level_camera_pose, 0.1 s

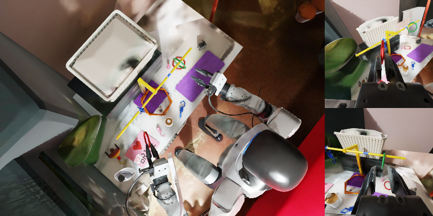R 122 940 254, -86 8 50, 50 -6 87, 23. L -43 916 -6, -33 18 93, 93 25 28, 6. Camera 1170, 0 99 14, 100 0 0
R530735314414508550550494587023 L489729248467518593593525528006

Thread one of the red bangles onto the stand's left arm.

R529738314420504559559498580024 L483728244454515588589518543000
